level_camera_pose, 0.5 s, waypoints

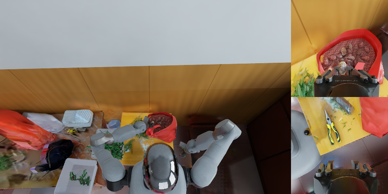R 296 1540 390, -15 98 8, 42 0 91, 48. L 27 1438 667, 36 79 50, 82 -1 -57, 21. Camera 1658, -2 83 56, 100 3 0
R574885348485598508542500591048 L507860417536579550582499443021

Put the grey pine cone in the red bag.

R574885348485599508542500591048 L513869432535579551582500443000
